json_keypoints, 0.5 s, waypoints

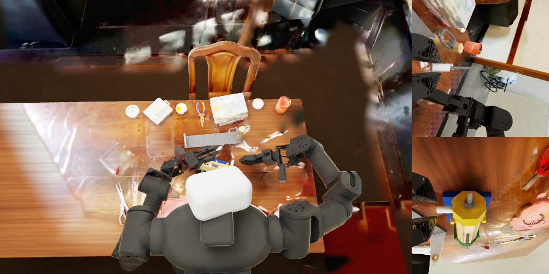R 329 -162 79, -1 88 -48, 14 48 87, 21. L 360 -30 192, 41 -89 -18, -87 -45 22, 13. Camera 28 25 1325, 33 0 -94, -2 -100 0
{"right": {"points": [330.4, -266.9, 136.6, 326.6, -171.5, 61.1, 332.3, -152.0, 96.5]}, "left": {"points": [309.9, 76.7, 213.9, 345.5, -37.6, 195.5, 373.7, -23.1, 188.5]}}

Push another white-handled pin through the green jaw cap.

{"right": {"points": [330.6, -266.8, 136.6, 326.4, -171.7, 60.7, 332.3, -151.7, 96.8]}, "left": {"points": [181.2, 124.9, 176.6, 237.5, 24.3, 141.9, 248.1, 36.3, 129.9]}}
